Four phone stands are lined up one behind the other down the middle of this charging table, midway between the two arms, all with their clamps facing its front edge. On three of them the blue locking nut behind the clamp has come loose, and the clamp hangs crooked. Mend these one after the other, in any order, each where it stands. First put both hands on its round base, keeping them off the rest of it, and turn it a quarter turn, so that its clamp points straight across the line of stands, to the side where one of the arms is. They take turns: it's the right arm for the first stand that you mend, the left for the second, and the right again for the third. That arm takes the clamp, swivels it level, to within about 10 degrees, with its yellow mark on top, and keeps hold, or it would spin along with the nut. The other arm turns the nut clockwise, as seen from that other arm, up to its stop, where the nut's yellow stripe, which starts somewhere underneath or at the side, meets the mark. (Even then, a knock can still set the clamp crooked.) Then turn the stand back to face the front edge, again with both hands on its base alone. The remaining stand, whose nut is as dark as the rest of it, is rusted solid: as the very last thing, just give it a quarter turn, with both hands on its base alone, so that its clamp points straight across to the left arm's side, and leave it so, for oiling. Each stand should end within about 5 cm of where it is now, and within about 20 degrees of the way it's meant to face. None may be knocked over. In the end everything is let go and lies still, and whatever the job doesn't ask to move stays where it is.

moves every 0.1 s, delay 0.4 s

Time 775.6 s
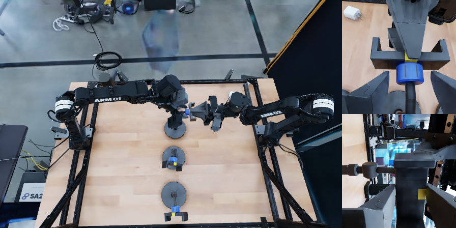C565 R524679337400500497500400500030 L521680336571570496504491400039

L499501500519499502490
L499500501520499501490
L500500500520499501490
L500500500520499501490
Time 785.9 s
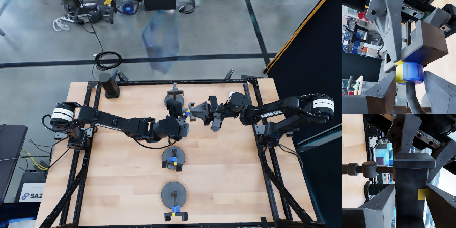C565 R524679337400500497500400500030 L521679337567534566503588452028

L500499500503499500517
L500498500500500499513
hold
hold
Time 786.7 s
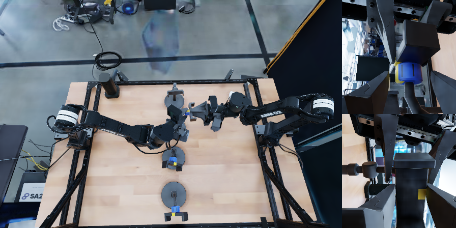C565 R524679337400500497500400501030 L521679337567518572501597475043

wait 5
R500500500500499500532 L499499500
R500499500500497500532 L499499499
R506500500500498500524 L496500495
R512500500500499500506 L493499492
R520501501 L488497487
R525502501 L484497484
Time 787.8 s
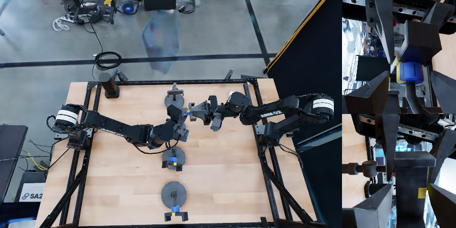C565 R524679337400500496500400501045 L521679337567518572501597474043

R518509503493502497500 L481493489493500499500
R508515504486504495500 L479489496487501498500
R502518505482505494495 L476493499484502497495
R501520505482505494495 L475501498485503497495
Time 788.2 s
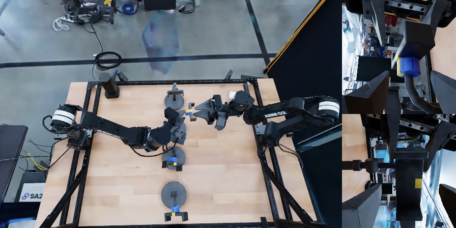C565 R530679337400500496500400500058 L517678333567518572501597475043

R499520505481506494488 L476510497485503498491
R498520505481506494490 L479516497485502498494
R498520504481506494485 L482521496484502498490
R497519504482505494489 L484522497484502498493
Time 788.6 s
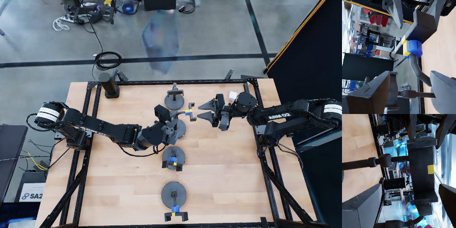C565 R533684339400506500494402519057 L509675331569528567503591459041

R496519503482505494484 L487523496484503498489
R496519504482506494489 L488524497485502498493
R496519504482506494485 L489526496485502498490
R496520504482506494489 L491525497485502497493
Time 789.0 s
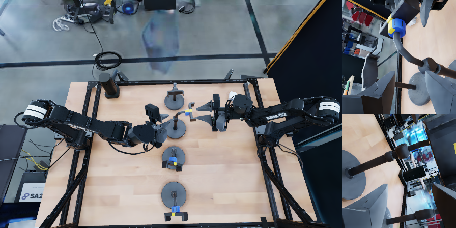C565 R533692341401516506489411544042 L500681330571539558504580441030

R496519504482505494485 L492526497484502497490
R496519503481505494489 L492525496484502497494
R495519504482506494488 L493526496485503498494
R495519503482506494492 L494526496485503498500
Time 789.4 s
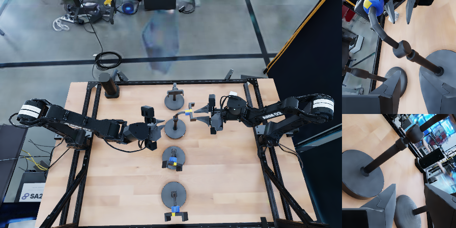C565 R532700343404526510486425565026 L495691328574549547504566425017

R495519504482506494490 L495526496485503498493
R495519504481506494495 L495528496484502498500
R495519503481506494500 L496527497484502497500
R496519503482506494500 L497527497484502497500
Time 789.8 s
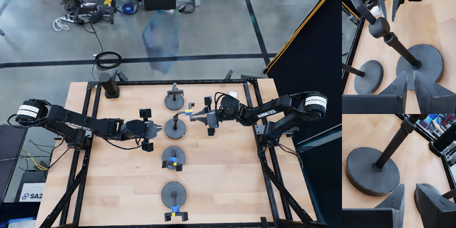C565 R530708344408537510487445583008 L492701327577555533504548412005

R498512502489503496500 L498517498491502499500
R498510502491502497500 L498514498492502499500
R497511502490503497500 L499516499492501499500
R497511502489504497500 L499517498491502499500
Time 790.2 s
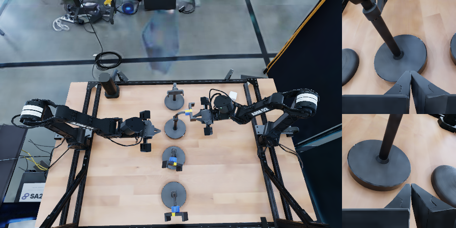C565 R528715345412547508492469595000 L490712326579558519503527404000

R498506501493502498500 L500510498494501500500
R499506500494501498500 L501508499495500499500
R498506501494501498500 L502508499495500499500
R499506501494501498500 L502508500495501499500
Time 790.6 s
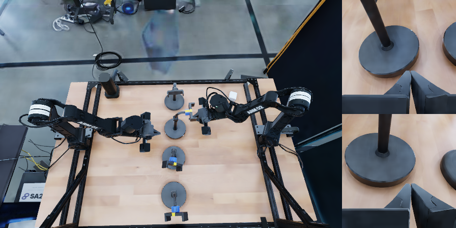C565 R528720346415552505495483598000 L490718325581558510501515401000

R499504501495501499500 L501507499496501500500
R499504500496501499500 L501506499497500500500
R499504500496501499500 L501505500497500500500
R499503500497501499500 L501505500497500500500
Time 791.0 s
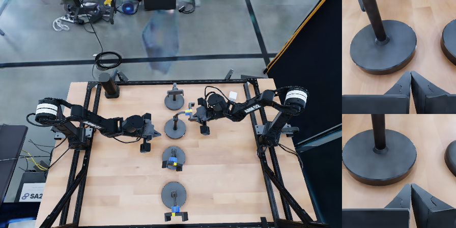C565 R527723346417555502497492600000 L490722325582558505501508400000

R499504500497501499500 L501505500497501500500
R499503500497501499500 L501504499
hold
hold
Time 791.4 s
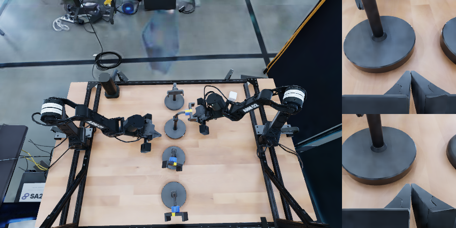C565 R527724347418557501499497600000 L491724324582558502500503400000

hold
hold
R490504504 L511504497
R480508508 L520508493
